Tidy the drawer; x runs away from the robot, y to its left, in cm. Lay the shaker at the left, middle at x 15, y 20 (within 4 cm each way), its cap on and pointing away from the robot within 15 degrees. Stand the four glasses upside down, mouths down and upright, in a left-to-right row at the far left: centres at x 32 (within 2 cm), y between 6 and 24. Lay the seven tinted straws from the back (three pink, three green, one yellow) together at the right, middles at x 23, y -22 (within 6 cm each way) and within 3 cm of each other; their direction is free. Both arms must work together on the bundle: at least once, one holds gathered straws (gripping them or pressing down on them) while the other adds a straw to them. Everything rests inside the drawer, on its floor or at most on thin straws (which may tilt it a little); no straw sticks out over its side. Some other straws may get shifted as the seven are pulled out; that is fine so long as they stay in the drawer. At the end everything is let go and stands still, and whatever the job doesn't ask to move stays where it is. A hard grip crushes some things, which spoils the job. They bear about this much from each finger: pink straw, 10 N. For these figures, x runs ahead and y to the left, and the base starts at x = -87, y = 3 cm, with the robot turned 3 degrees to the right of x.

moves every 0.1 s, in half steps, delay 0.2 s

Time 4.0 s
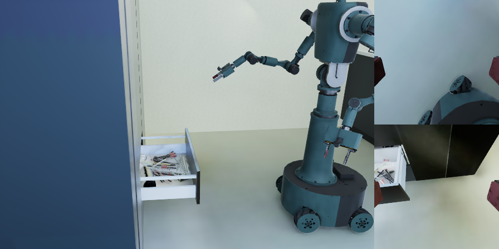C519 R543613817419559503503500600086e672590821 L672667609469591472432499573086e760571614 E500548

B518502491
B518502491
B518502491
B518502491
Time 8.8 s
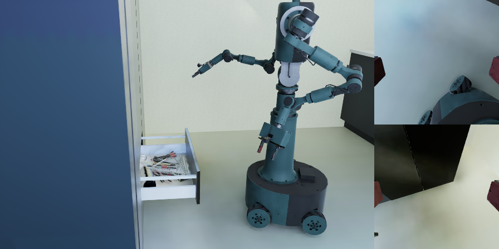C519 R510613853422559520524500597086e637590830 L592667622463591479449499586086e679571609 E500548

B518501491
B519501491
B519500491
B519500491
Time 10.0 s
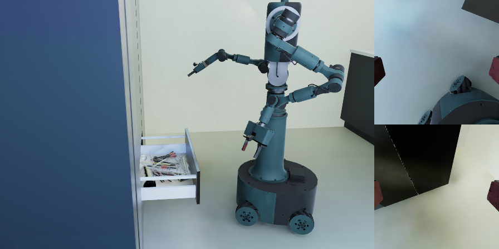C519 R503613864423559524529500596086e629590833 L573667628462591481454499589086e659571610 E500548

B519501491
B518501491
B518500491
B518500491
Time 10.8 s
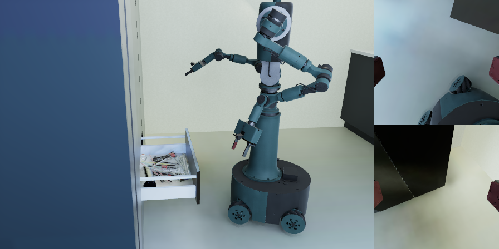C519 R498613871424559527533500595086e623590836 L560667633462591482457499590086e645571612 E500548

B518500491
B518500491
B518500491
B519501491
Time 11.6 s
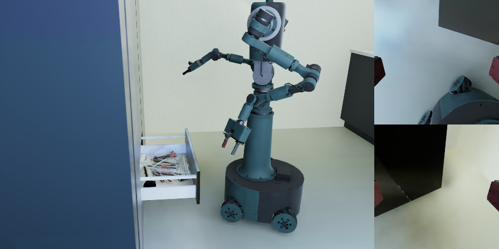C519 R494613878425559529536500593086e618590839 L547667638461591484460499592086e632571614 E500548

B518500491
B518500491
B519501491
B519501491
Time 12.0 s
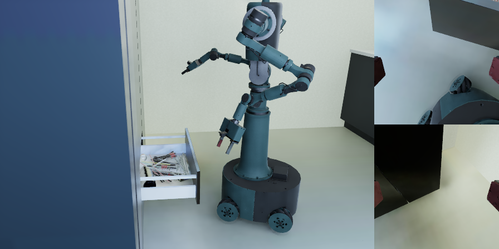C519 R492613881425559531538500593086e615590840 L541667641461591485462499592086e625571615 E500548

B519501491
B519501491
B518500491
B518500491
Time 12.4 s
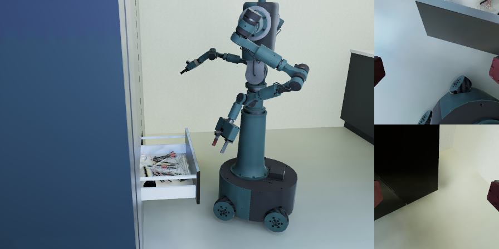C519 R490613885426559532539500592086e612590842 L535667644461591485463499593086e619571616 E500548

B518500491
B519501491
B519501491
B519501491
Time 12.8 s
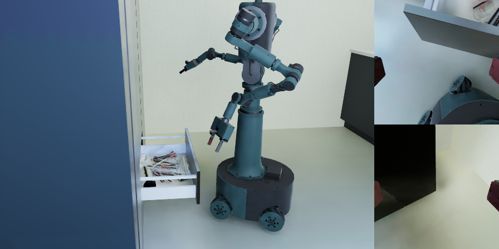C519 R489613889426559533541500591086e610590843 L529667647460591486465499594086e612571618 E500548

B519501491
B518501491
B518501491
B518500491
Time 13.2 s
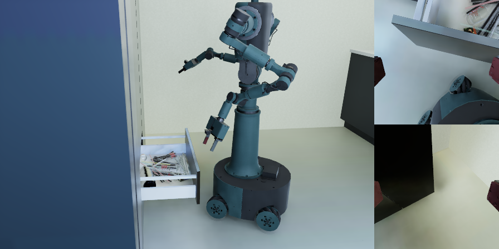C519 R487613893427559535543500590086e607590845 L523667650460591487467499594086e605571620 E500548

B519500491
B519500491
B519501491
B519501491
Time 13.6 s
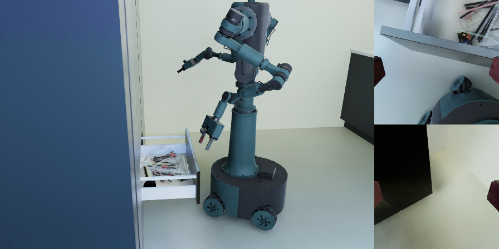C519 R485613896428559536544500590086e605590847 L517667653460591487468499595086e599571621 E500548

B519501491
B519501491
B518501491
B518500491
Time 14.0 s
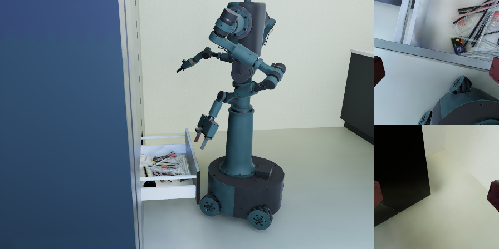C519 R484613900428559537546500589086e602590848 L511667656460591488470499595086e592571623 E500548

B518500491
B519500491
B519501491
B519501491
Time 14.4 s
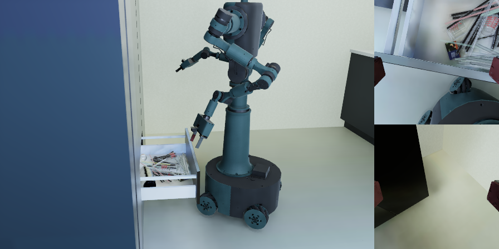C519 R482613904429559538547500588086e600590850 L505667660459591489472499596086e586571625 E500548

B519501491
B518501491
B518501491
B518501491
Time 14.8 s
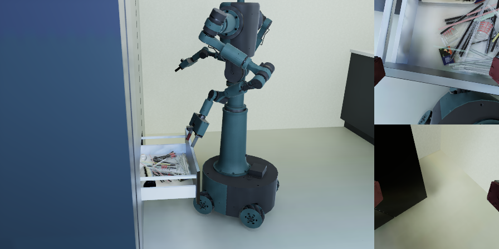C519 R481613908430559540549500587086e597590852 L499667663459591489473499596086e579571627 E500548

B519500491
B519500491
B519500491
B519501491
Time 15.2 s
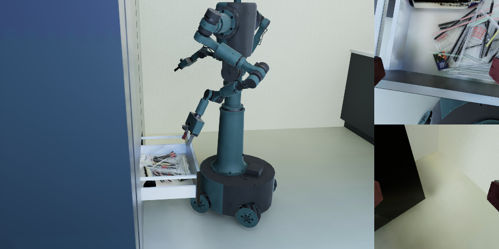C519 R479613912430559541550500586086e595590854 L493667667459591490475499597086e573571629 E500548

B519501491
B519501491
B519501491
B518501491
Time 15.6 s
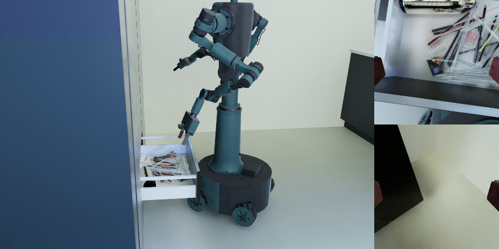C519 R478613916431559542552500585086e592590856 L488667671459591491477499597086e567571632 E500548

B518501491
B518501491
B519500491
B519500491
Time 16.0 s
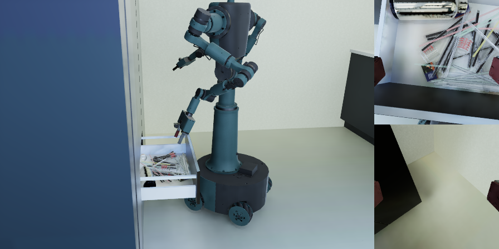C519 R477613920432559543553500585086e590590858 L482667674459591492479499598086e560571634 E500548

B519500491
B519501491
B518501491
B518501491
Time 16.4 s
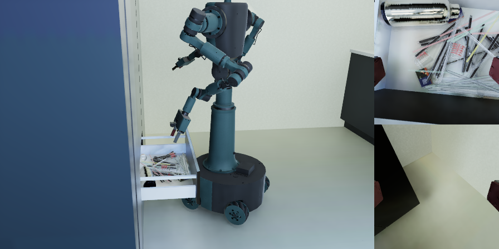C519 R475613924433559545555500584086e588590860 L476667678459591492480499598086e554571637 E500548

B518501491
B519501491
B519501491
B519501491
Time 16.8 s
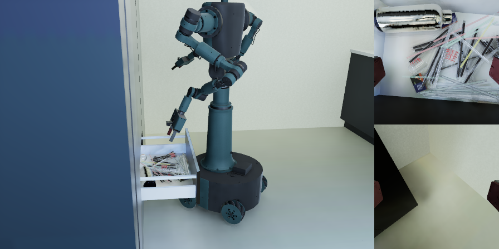C519 R474613928433559546556500583086e585590862 L471667682459591493482499598086e548571639 E500548

B519501491
B519500491
B519500491
B519500491
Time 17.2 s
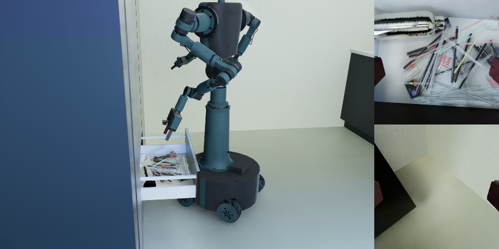C519 R473613932434559547558500582086e583590864 L466667687458591494484499599086e542571642 E500548

B519501491
B518501491
B518501491
B513501493
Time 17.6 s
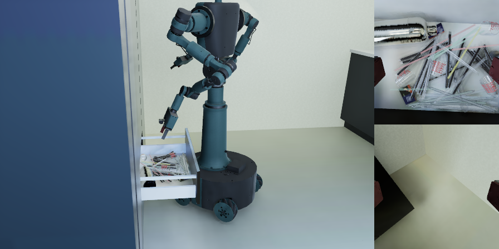C519 R472613936435559548559500581086e581590866 L460667691458591495486499599086e536571645 E500548

B509500496
hold
hold
hold
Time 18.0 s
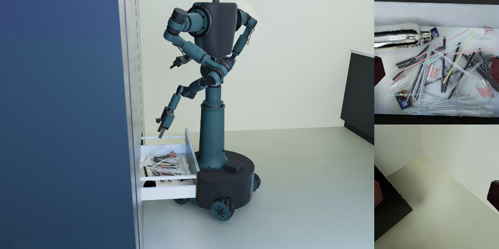C519 R472613939436559549560500580086e580590867 L457667694458591495487499599086e532571647 E500548

hold
hold
L497510510492510503460
L495520518486518508460
L487540541472534512460
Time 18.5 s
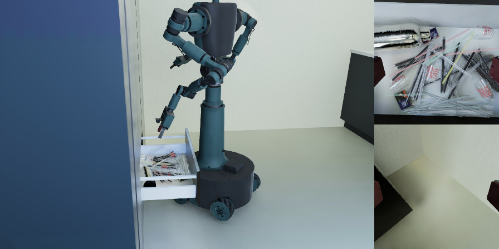C519 R472613939436559549560500580086e579590867 L457668694458590494490502599071e530573649 E500548

L483558559459548514462
L474572577455558505476
L468582586450566499492
L460586589456572487500
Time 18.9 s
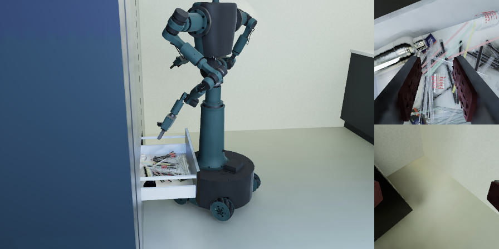C519 R472614939436559549560500580086e579590867 L455681705449584485524530592019e521583660 E500548

L459588590462574473500
L458582583474570467500
L461574576484568460500
L464570557495554465500
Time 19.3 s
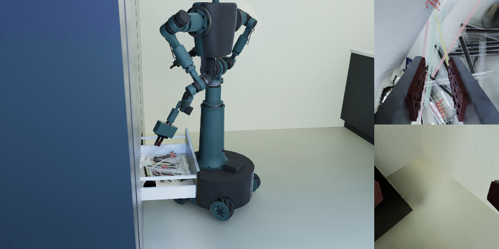C519 R472614939436559549560500580086e579590867 L448700724457589488574542553017e501594675 E500548

L467570543501538470500
L473556524501522484500
L478542511501506494500
L489520508
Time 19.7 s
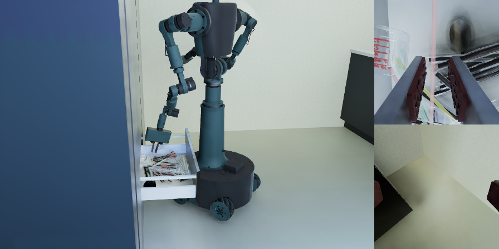C519 R472614939436559549560500580086e579590867 L442715733475597497594525525017e483597683 E500548

L495502506
hold
hold
hold
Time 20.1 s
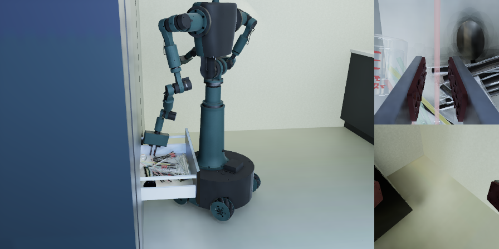C519 R472614939436559549560500580086e579590867 L441718733476597496594524523017e479597686 E500548

L499504498
L499506498
L497506500
L498506501
L498506501
L497504500
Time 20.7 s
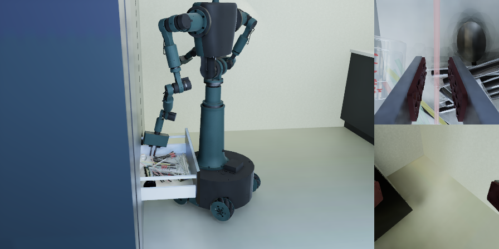C519 R472614939436559549560500580086e579590867 L441719733476597497594524523017e478597687 E500548

L498504501
L498506501
L497508500
L497508500
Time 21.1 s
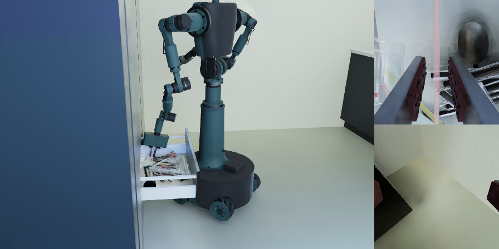C519 R472614939436559549560500580086e579590867 L440720733476597497594524523017e477597688 E500548

L498506501
hold
L500504500
L497506500
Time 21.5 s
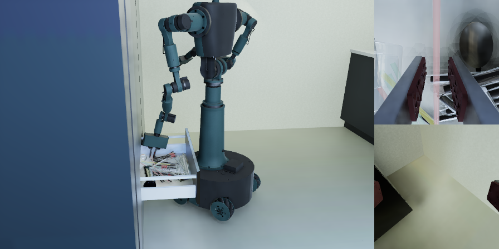C519 R472614939436559549560500580086e579590867 L440722733476597497594524523017e476597690 E500548

L497506500
L498506501
L498506501
L498506501
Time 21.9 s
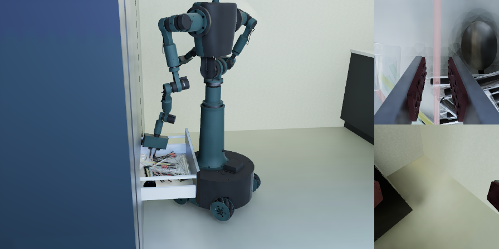C519 R472614939436559549560500580086e579590867 L440723732476597496594524523017e475597691 E500548

L497506500
L497506500
L498506501
hold
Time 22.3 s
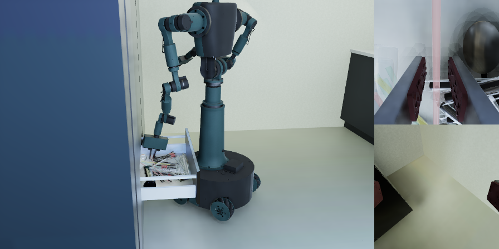C519 R472614939436559549560500580086e579590867 L439725732476597497594524523017e474597693 E500548

hold
hold
hold
L500500500503500500490
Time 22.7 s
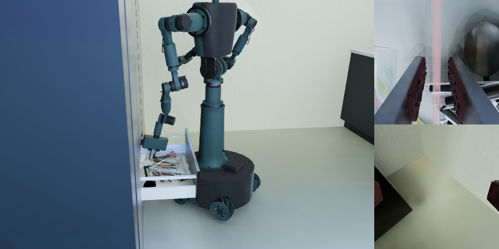C519 R472614939436559549560500580086e579590867 L439725733476597497594524523017e474596694 E500548

L500500500501500502490
hold
hold
hold
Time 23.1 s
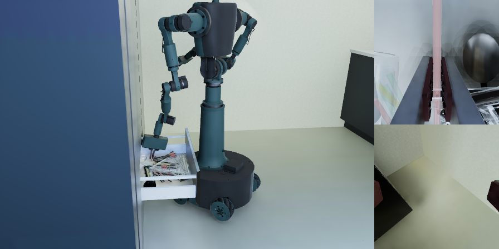C519 R472614939436559549560500580086e579590867 L439725734475597497594525524005e474596694 E500548

hold
hold
hold
L500496500503500500500
L500492500506500501500
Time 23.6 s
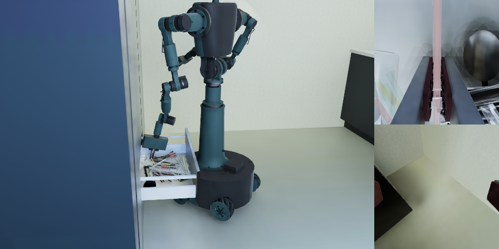C519 R472614939436559549560500580086e580590867 L439725734475597498594525524005e474597692 E500548

L500478500515500504500
L500466497523500505500
L503448493521500512500
L503430498516500518500
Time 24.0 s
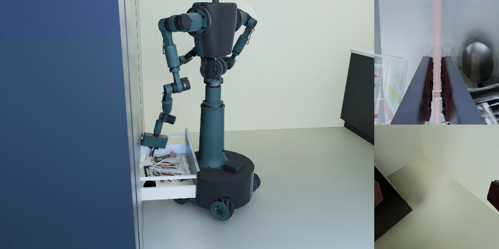C519 R472614939436559549560500580086e580590867 L439720735472596509593524527005e479597683 E500548

L504442499506500515500
L503458498498500511500
L502480499497500507500
L503496500
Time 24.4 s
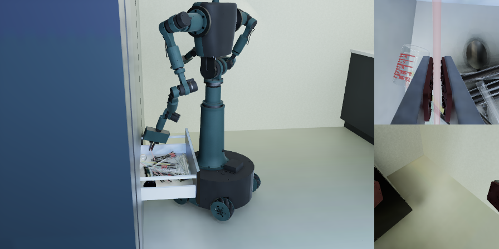C519 R472614939436559549560500580086e580590867 L438707734461591514590534529005e486596671 E500548

hold
hold
hold
R502504499496502501460 L515482497505490494500
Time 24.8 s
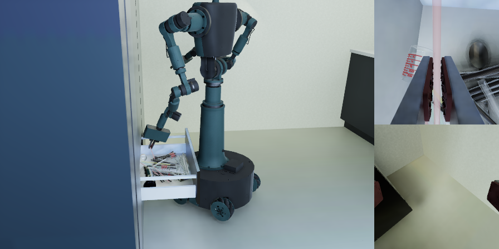C519 R472614939436559549560500580086e580590867 L438707734460591514589535528005e488596669 E500548

R502510496491504501460 L529464496511482487500
R506522491483510504460 L554430501520470473500
R508530487476514505465e513496518 L572398512531460461500
R512542479467520506478e512496516 L573388524534458454500
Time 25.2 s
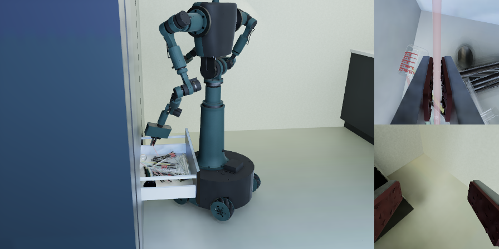C519 R473616939437561548564506577040e580590868 L444697736468593518587522544005e493594664 E500548

R516550474460524506492 L569384532536460450500
R519558465451530507500 L558380544536462447500
R517564451444534508500 L554382552537464445500
R517568437439536507500 L543386568540470445500
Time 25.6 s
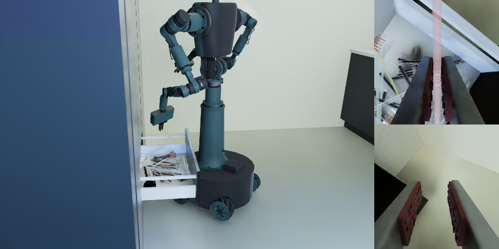C519 R476626933441571539575531558019e579591866 L459672743495592538569476568005e498590654 E500548

R517570427435540505500 L538392578541474447500
R518568411428546502500 L526404599545480456500
R516564398424548500500 L516418613551486464500
R513558380421548495500 L511428622552488470500
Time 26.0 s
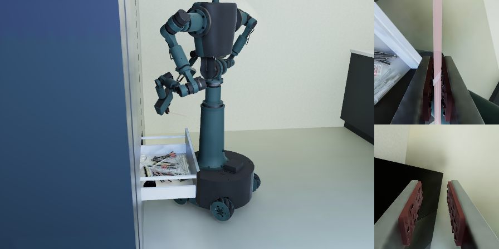C519 R481643917448584516585552508019e574592858 L468648760518573566537433564005e495590652 E500548

R512550371418548492500 L506436626551488476500
R509534364418548487500 L503436625553490475500
R509522357417546483500 L503434625552492473500
R508506352416544478500 L500440615546494475500
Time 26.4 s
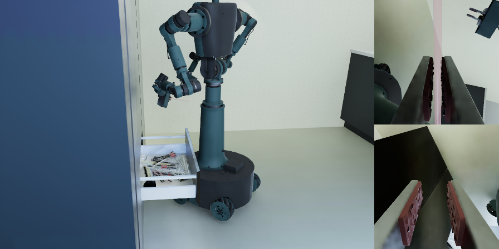C519 R484654890452586481579532447019e568592849 L470634787523536590517407533005e489593660 E500548

R507494351416540474500 L499446603543496477500
R504478357418534470500 L498460573530496484500
R507468361421530468500 L499470547518498487500
R505454372425524467500 L501486522509500496500
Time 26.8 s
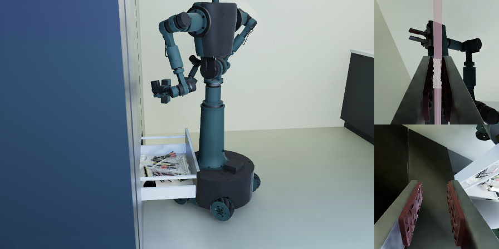C519 R486654858456570444556473422019e563591842 L470623809523503597501400503005e485597675 E500548

R505446379427518466500 L499496506
R506442395434514469500
R509438405438510468500
R508438418445504470500
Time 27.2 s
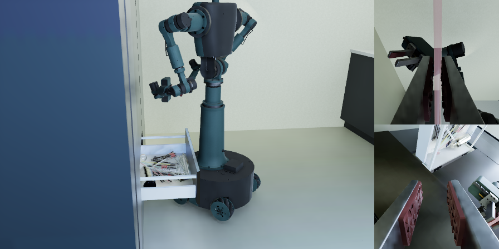C519 R488643831460543419531423444019e560589835 L470622811523500597500400500005e486597681 E500548

R509440430450500474500
R508446445457500477500
R506452454463498479500
R506460464471496484500
